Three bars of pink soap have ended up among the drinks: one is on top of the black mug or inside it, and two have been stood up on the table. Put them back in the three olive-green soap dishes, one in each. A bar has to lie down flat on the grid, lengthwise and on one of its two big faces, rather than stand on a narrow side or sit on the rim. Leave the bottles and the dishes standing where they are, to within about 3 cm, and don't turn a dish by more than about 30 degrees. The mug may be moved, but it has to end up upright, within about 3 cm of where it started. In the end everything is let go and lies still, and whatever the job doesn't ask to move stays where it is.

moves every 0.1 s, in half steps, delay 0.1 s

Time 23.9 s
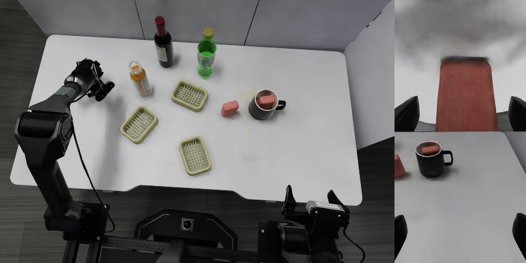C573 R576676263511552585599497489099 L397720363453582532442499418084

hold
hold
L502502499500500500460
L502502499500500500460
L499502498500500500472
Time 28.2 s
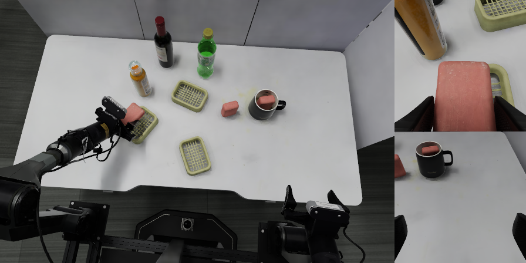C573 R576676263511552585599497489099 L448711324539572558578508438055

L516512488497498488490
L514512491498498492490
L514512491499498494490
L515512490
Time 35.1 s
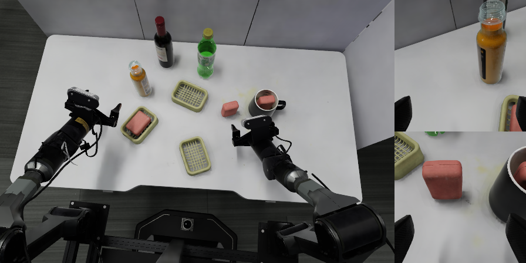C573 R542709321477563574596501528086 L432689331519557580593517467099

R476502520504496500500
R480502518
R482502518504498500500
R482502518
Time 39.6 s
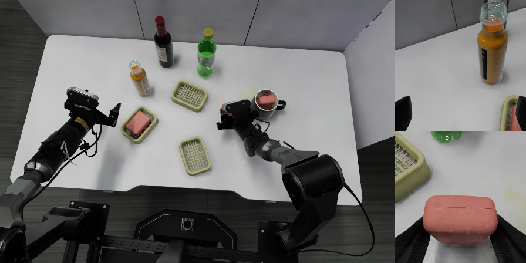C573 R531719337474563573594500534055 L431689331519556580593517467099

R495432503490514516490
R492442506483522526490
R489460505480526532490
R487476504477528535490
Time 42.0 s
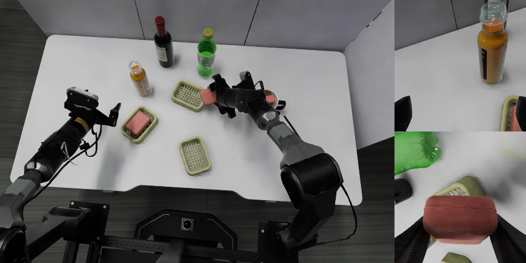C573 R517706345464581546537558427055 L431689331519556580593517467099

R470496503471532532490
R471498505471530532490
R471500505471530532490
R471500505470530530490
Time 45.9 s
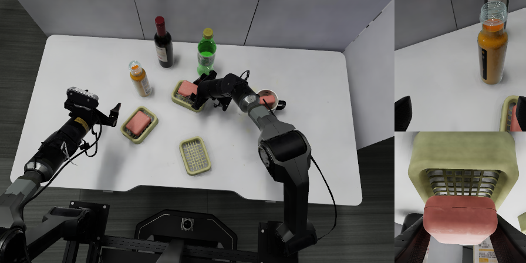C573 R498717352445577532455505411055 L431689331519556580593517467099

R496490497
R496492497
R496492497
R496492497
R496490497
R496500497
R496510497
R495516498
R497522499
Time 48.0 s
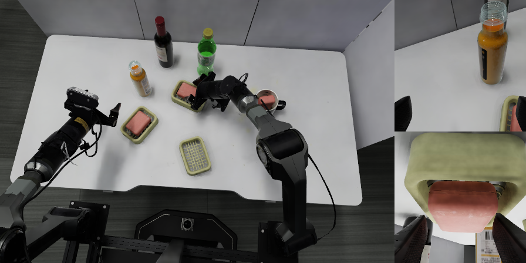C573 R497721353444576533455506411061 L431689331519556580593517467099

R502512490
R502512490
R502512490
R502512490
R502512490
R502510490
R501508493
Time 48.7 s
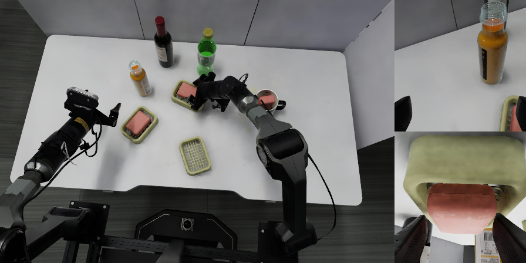C573 R498721353444576533455506411061 L431689331519556580593517467099

R500506496
R498502496
R499502498
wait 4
R501504497
hold
hold
hold
R517466490499498498500
R536428483500496496500
R559426480502490486484
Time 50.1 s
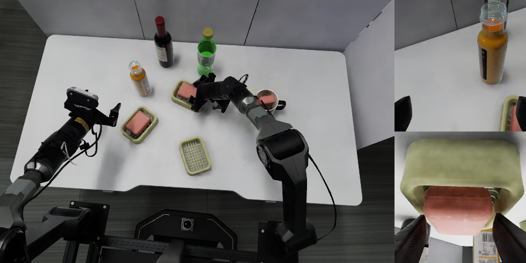C573 R498720352444577532456506410061 L431689331519556580593517467099

R580438482504486476484
R582466485503486474492
R587480483501486471500
R591482481501484469500
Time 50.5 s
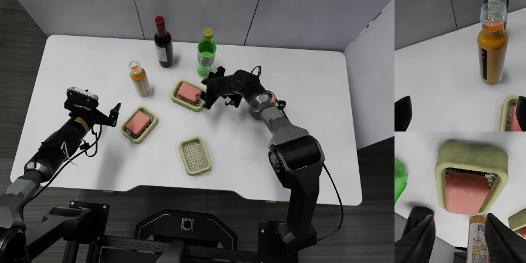C573 R508710349450581530465513407046 L431689331519556580593517467099

R578482483500486473500
R581482484501486471500
R587480483502484468500
R576484483502486472500
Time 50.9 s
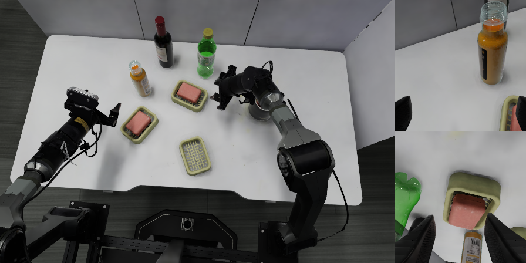C573 R520707347460588527474518405046 L431689331519556580593517467099

R583484483501484471500
R587484483502482468500
R576484483502484472500
R583484484501484469500
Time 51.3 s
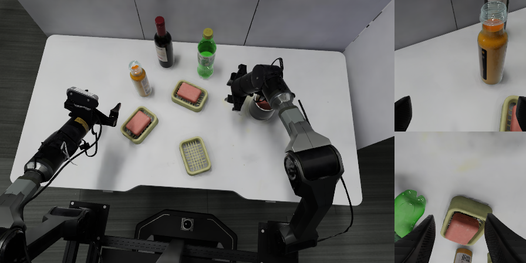C573 R531704345471592525486522403046 L431689331519556580593517467099

R588484485501484466500
R577488485501486471500
R580488486501486471500
R578492487501486471500
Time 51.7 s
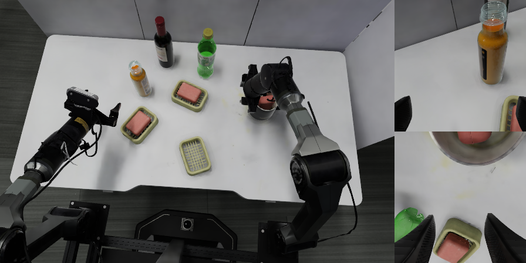C573 R543702343483596524498524403046 L431689331519556580593517467099

R576494488500486471500
R556496491499492480500
R548500493500492482500
R544502495499494483500
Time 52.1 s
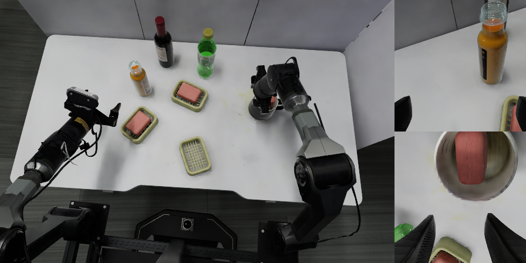C573 R552701341494597524508524403046 L431689331519556580593517467099

R544504495499494485500
R540502496499494485500
R538504495500494487500
R533500495501496488500
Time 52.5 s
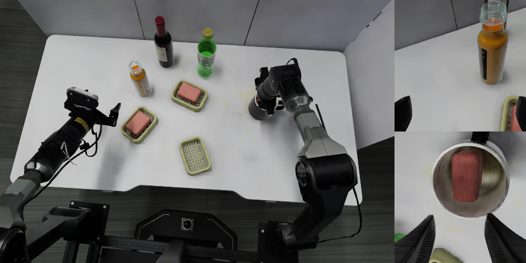C573 R557702340499597523514523404046 L431689331519556580593517467099

R531500496501496488500
R530500499502496490500
R529498501502496490500
R524496504503498492500
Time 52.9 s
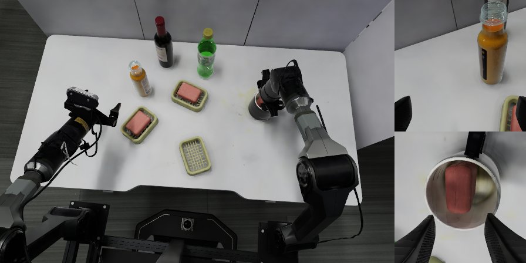C573 R559703339502598522516521404046 L431689331519556580593517467099

R520494504504498494500
R515494504
R513494505
R513494505
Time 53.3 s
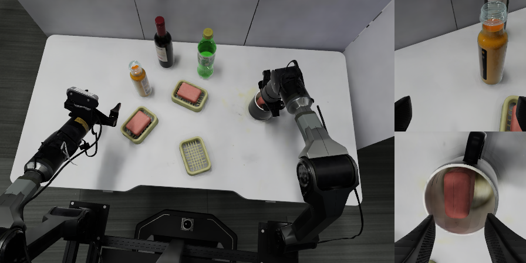C573 R560704339504598522517521404046 L431689331519556580593517467099

R513494505
R513494505
R513494505
R513494505
R511494504
R505496502
hold
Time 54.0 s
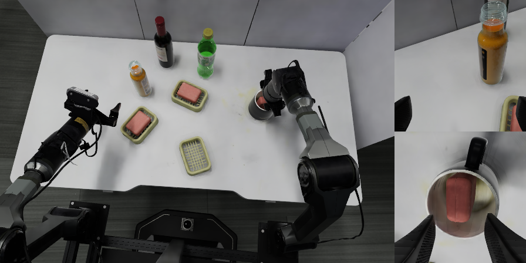C573 R562703340505597523518522404046 L431689331519556580593517467099

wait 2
R505510506498502501500
R508522512497502499500
R509532514495502498500
R504536513493502499500
R502526513
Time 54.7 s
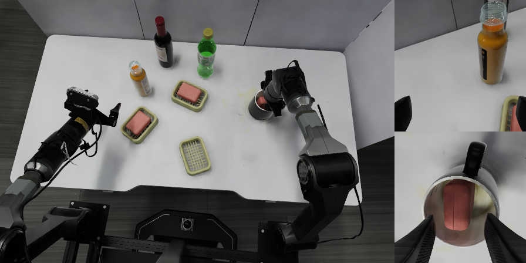C573 R563707340506598520517519403046 L431689331519556580593517467099

R501520511
R501518511
R501520511498502501500
R500518509
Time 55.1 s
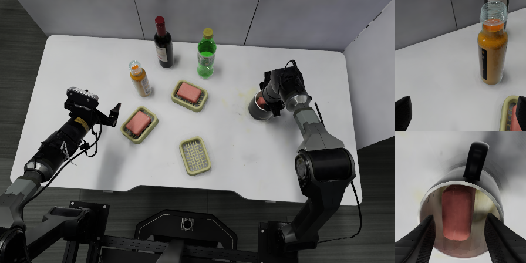C573 R563710341506598519517518403046 L431689331519556580593517467099

R502520508
R500518509497504499500
R501518511
R500514509496504502500
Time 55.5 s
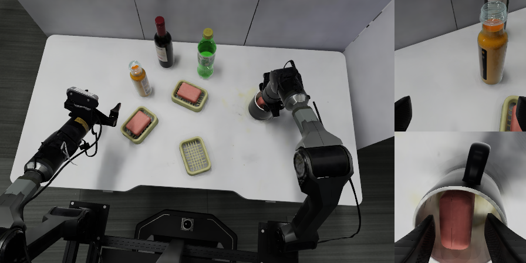C573 R564712341506598518517516403046 L431689331519556580593517467099

R499510507
R499508503
R496506502
R496504502
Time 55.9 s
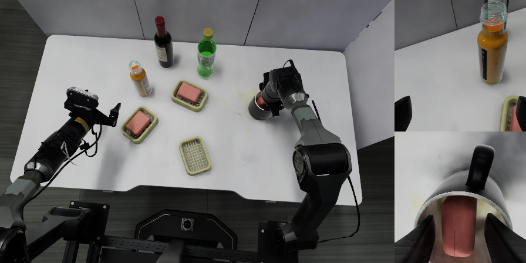C573 R564713342507598517517516403045 L431689331519556580593517467099

R496504502
R496504502
R496504502
R496504502
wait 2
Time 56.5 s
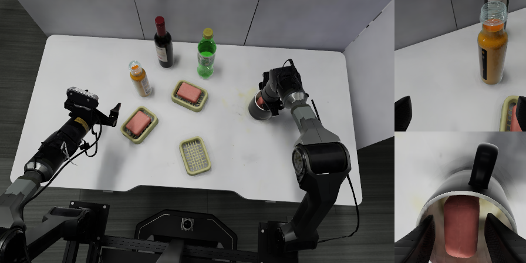C573 R564714342506598517516516403045 L431689331519556580593517467099

hold
hold
R500500500500500500471
R500500500500500500471
R500500500500500500485
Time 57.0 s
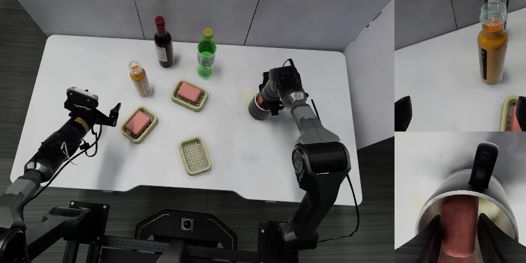C573 R564714343506598517516516403031 L431689331519556580593517467099

R501500497499500498487
R501500497500500500487
R499500498500500500487
R497454488504500498490
R492410479508500498490
R494374469511500499490
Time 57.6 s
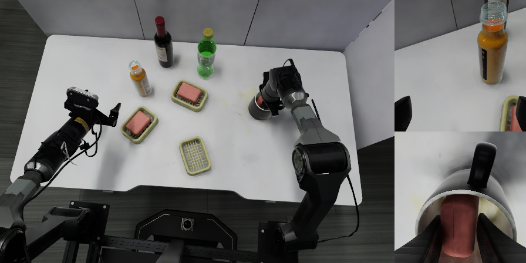C573 R564712342506598517515516402031 L431689331519556580593517467099

R497354466515498499490
R501384451511490499490
R504420434507484497490
R506450424503480496490
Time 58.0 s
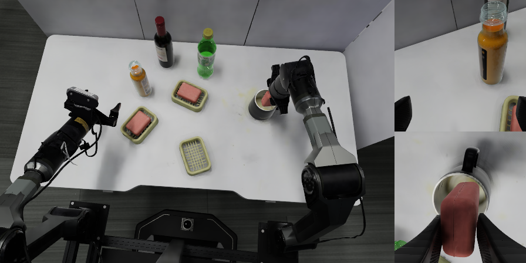C573 R564690335506597524516523404031 L431689331519556580593517467099

R505494418493476495490
R504524420486474493490
R503542423483472493490
R502556435481474493490
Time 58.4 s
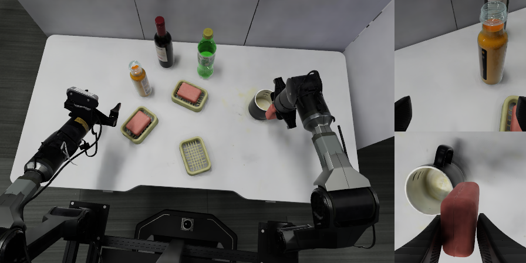C573 R566691323506598519527517405031 L431689331519556580593517467099

R501564446484474494490
R498564459488476497490
R498548472492480497490
R496544482495486498490
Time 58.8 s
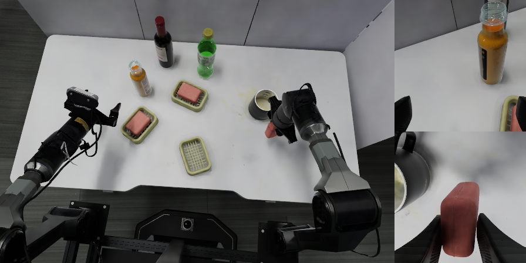C573 R566702313507599508539505408031 L431689331519556580593517467099

R497544488497490499490
R497544490497490499490
R497540493497492499490
R497532495499492498490
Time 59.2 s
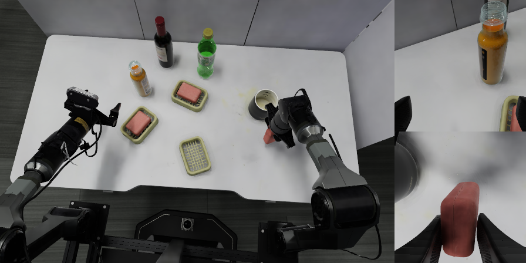C573 R566708311506600506542502409031 L431689331519556580593517467099

R497526495499492498490
R499522494499492498490
R499522494499492498490
R499522494499494498490
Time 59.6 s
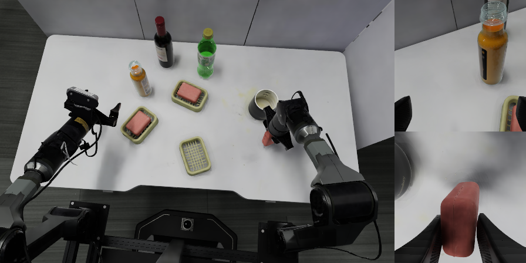C573 R566711311506600505543502410031 L431689331519556580593517467099

R499522494499494498490
R500516496499494498490
R499510498501494497490
R499506498501494497490
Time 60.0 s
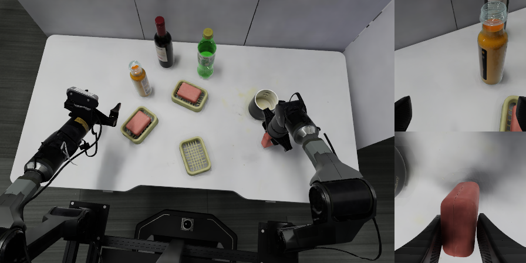C573 R566714310506600504543501410031 L431689331519556580593517467099

R501506497
R500504496
R500504496
R498504496
R499504498
R499504498
R500504496
R499504498
R499504498
R499504498
R501508497510496502490
R501510497519498507490
R503510496525498510490
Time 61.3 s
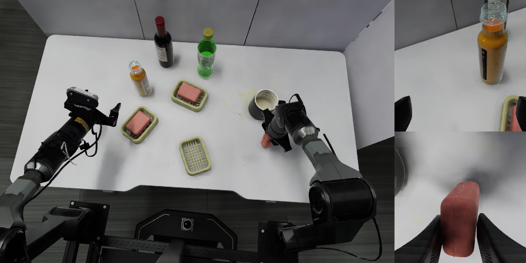C573 R566716310505600507544504410031 L431689331519556580593517467099

R503506501530500512490
R502504504522502509490
R500504504514500507490
R498504505508500503490
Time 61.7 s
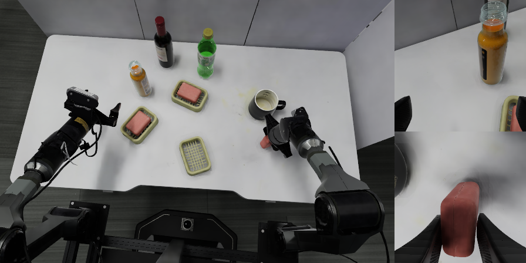C573 R566717309501598518543516411031 L431689331519556580593517467099

R497502504
R499502503505500502514
R497502504
R497502504
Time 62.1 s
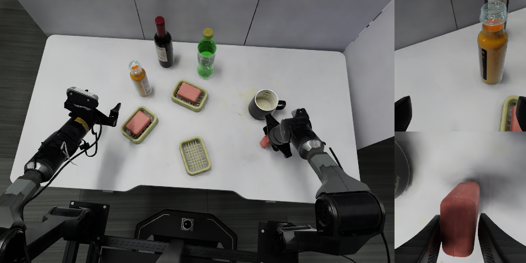C573 R566717310500598520544518412042 L431689331519556580593517467099

R499502498501500502491
R498502496500500500490
R500502496500500500495
R500502496
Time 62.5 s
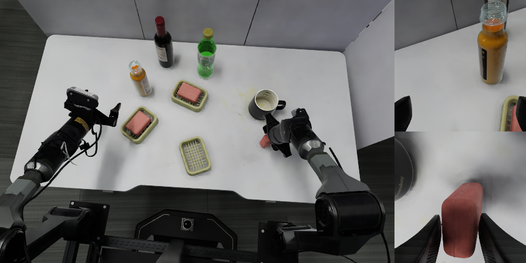C573 R566717310500598520543518412034 L431689331519556580593517467099

R500502496
R500502496
R500502496500500500507
R499502498500500500507
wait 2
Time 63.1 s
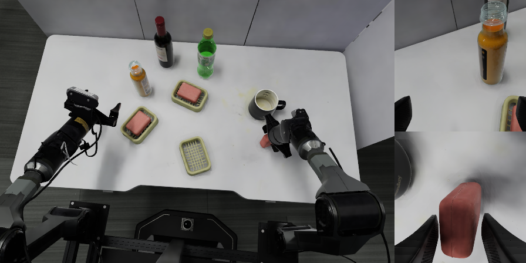C573 R566717310500598520543518412040 L431689331519556580593517467099

hold
hold
R500500500501500502512
R500500500500500500512
R499500498500500500506
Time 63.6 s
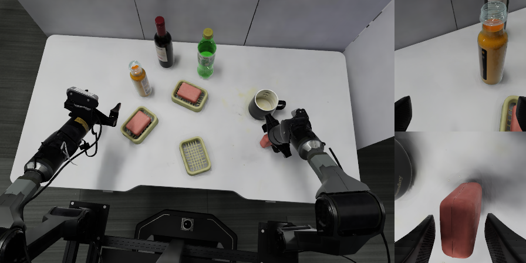C573 R566717310500598520543518412048 L431689331519556580593517467099

hold
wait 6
R500460500504498498500
R499422498505494497500
R500430496512484492533
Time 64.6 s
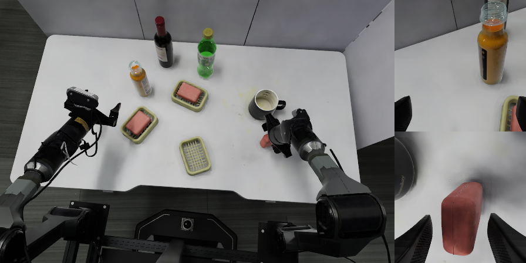C573 R566712310500597523543520412051 L431689331519556580593517467099

R498456492517472485533
R497482495522464481519
R497498495523462478500
R498502496525460477500
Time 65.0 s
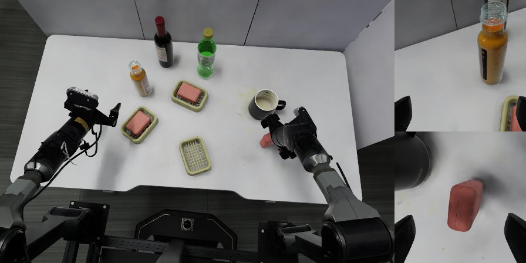C573 R566707308503595532558524422084 L431689331519556580593517467099

R496502497525460479500
R496502497526458481500
R496502497526458481500
R496500497526458481500
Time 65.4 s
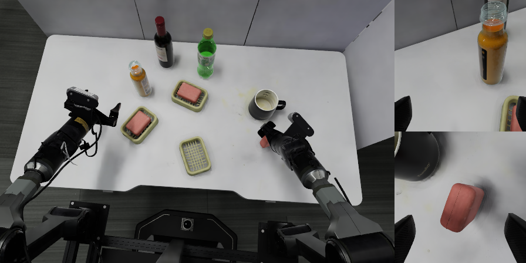C573 R566708306505589546575527439084 L431689331519556580593517467099

R495500498524458482500
R495500498525456483500
R496500497525456483500
R500500496524456482500
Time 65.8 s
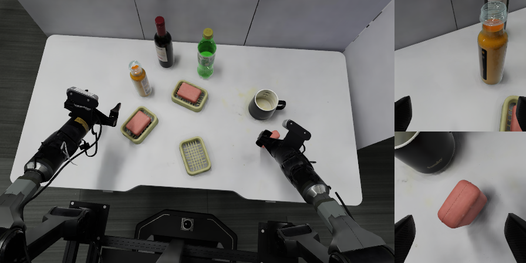C573 R565709305500582558588527462084 L431689331519556580593517467099

R502500495523456483500
R502500495523456483500
R501502493523456483500
R501502493523456483500
